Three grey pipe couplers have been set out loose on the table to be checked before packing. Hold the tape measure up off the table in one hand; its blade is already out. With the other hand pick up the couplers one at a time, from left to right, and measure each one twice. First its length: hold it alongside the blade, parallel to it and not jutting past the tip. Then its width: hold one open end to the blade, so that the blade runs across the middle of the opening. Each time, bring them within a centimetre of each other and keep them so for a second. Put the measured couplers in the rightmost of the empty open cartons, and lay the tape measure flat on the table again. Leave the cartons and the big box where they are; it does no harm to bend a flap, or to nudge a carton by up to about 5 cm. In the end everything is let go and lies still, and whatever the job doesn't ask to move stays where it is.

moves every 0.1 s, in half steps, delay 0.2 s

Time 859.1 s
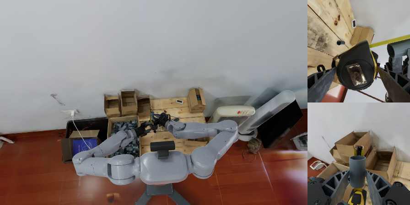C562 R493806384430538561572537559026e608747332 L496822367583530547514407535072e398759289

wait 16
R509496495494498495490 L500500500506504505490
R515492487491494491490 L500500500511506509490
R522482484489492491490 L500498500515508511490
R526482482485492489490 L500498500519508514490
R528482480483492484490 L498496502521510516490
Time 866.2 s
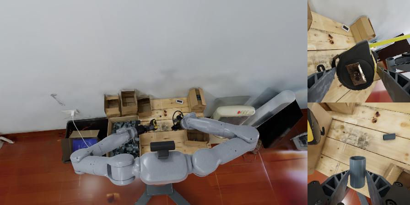C562 R539817361473595515590519539026e622730315 L496822367579543543558424470072e396755291

R570530486497514488490
R543520488497510492490
R541520488497510492490
R557526489497512488490
R572532486497514486490
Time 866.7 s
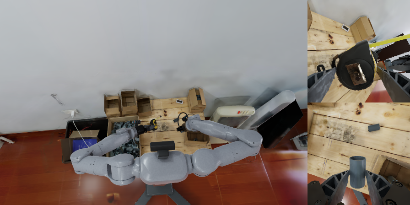C562 R552822360483597516595512530026e625730309 L496822367579543543558424470072e396755291

R545520492499510492490
R543520490497510494490 L500500500496498500490
R559526489497514490490 L500500500494498497490
R574532487497516486490 L500502502496498498490
R545520490497510492490 L498502504
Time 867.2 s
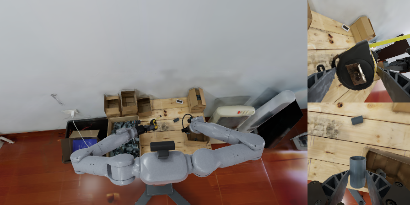C562 R566828358494598516598503520026e626730305 L496822367579543543557423471072e396755291

R543520490497510492490 L500500502493494493490
R559526489497512488490 L502498502487492489490
R572532486497514486490 L502500500485492489490
R543520488499510492490 L502502500491496493490
R535532491497510492490 L500502500489496491490
